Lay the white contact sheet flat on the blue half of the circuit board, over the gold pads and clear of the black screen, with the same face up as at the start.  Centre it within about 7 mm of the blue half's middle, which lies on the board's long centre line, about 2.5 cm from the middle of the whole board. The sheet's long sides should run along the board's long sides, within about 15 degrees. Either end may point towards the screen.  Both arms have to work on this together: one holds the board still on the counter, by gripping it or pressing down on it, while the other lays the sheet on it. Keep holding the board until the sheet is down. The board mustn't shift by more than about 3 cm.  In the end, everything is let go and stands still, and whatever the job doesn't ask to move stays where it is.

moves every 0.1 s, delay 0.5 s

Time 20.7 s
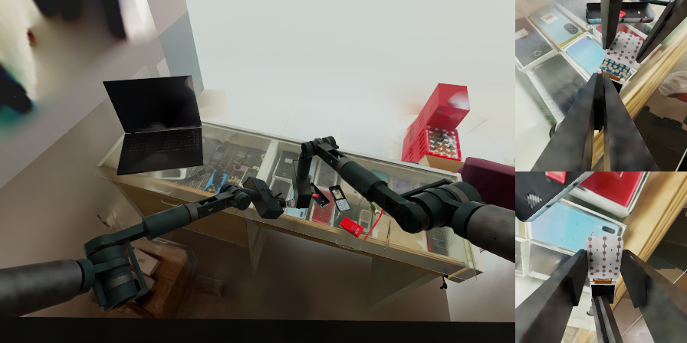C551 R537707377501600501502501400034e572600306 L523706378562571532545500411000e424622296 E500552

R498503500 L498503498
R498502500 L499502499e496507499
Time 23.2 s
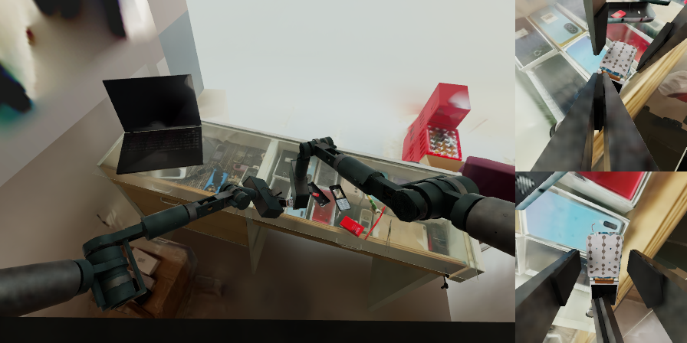C551 R535707377501600501503501400049e570596308 L523705378562571532545500411000e423622296 E500552

R500481501500500500505e515533484 L502488500
R501485501e520556476 L502489501
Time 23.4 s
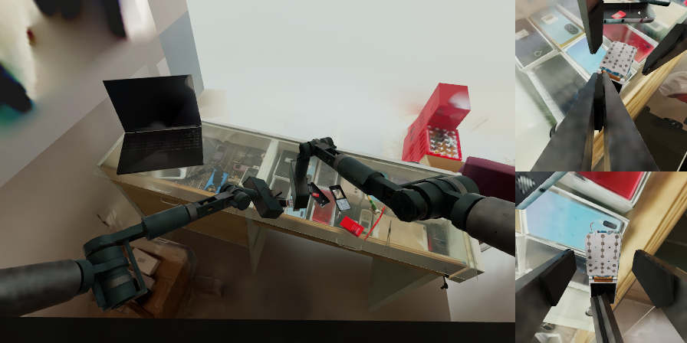C551 R535705377501600500504500400064e570595308 L523705378562571532545500411000e424621296 E500552

R503492492e518541481 L500488501501500500540
R503490497 L498486499500500500540
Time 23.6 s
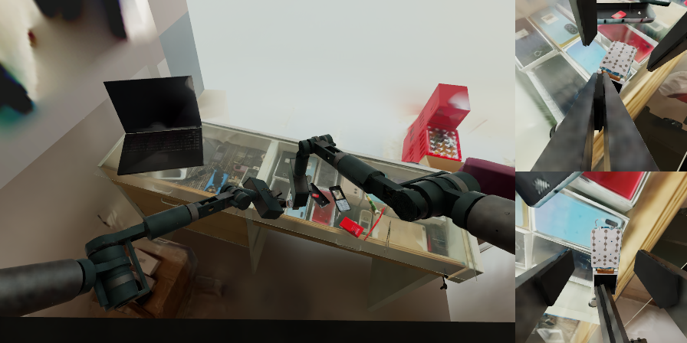C551 R535706376501600500504500400075e570591309 L523707378562572532545500411000e425620296 E500552

R504488500 L497486498500500500540
R504488500 L497486499500500500540
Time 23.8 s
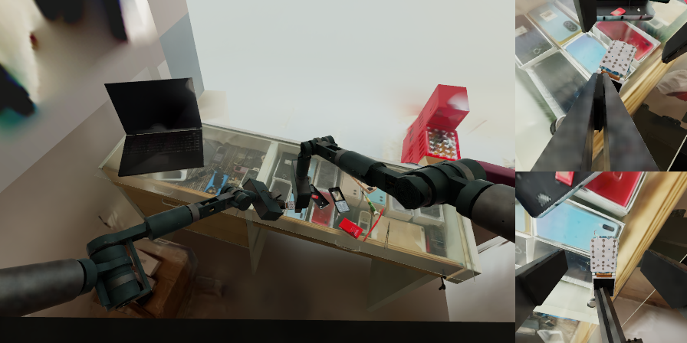C551 R532701377500600502502502400079e568595305 L520708374561573530545500411000e421620294 E500552

R504489500 L497487498500500500528
R504489500 L497487499500500500506
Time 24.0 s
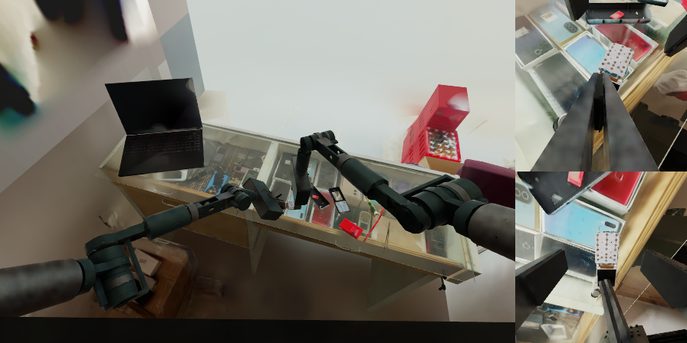C551 R533701373501600500503500400079e571603302 L520705375561573531545500410017e420621294 E500552

R502494499 L498494499
L500498500e502503496
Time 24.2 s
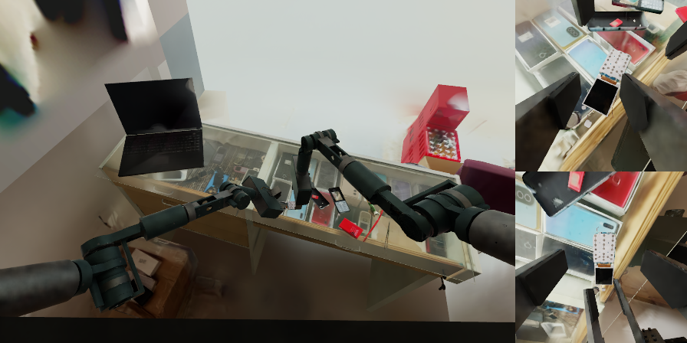C551 R533697375500600502503502400079e573606300 L520702374561573531545500411052e417622294 E500552

Le502503496
hold
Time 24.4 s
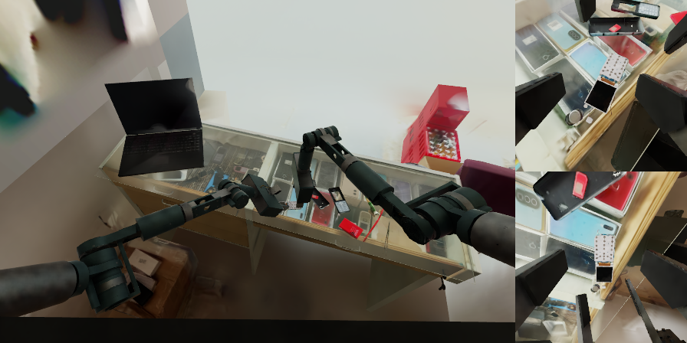C551 R535695374501600501503501400079e575607300 L519699374561573531545500411080e415623294 E500552

hold
hold
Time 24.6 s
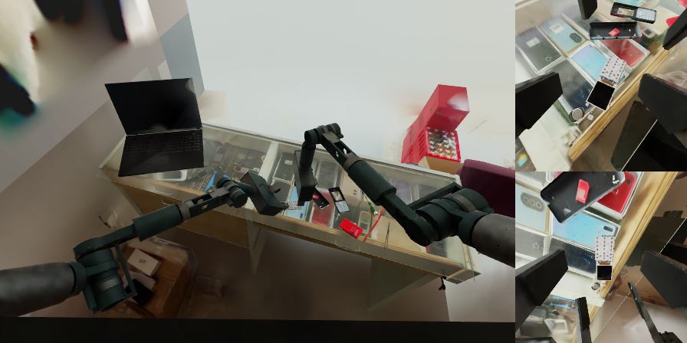C551 R535694375501600502503502400079e576608300 L519697374561573530544500410080e414623293 E500552

hold
hold
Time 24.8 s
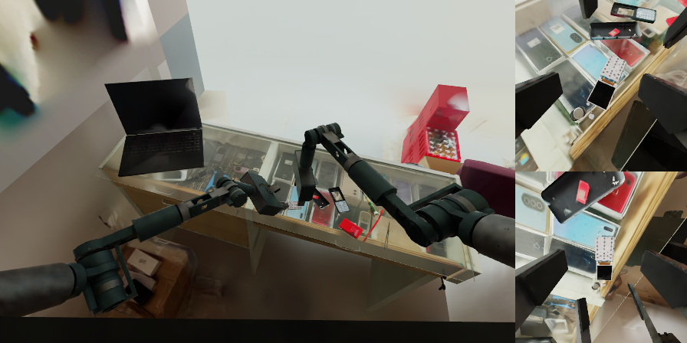C551 R535694374501600502503501400079e576608299 L518698374561573530544500410080e414624293 E500552

hold
hold
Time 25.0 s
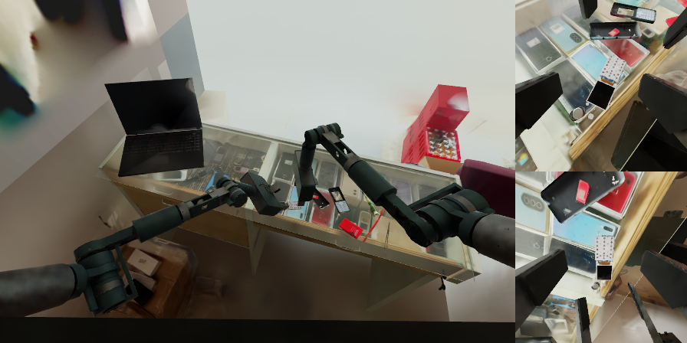C551 R535694374501600501503501400079e576608299 L518698374561573530544500410080e415624293 E500552

hold
hold
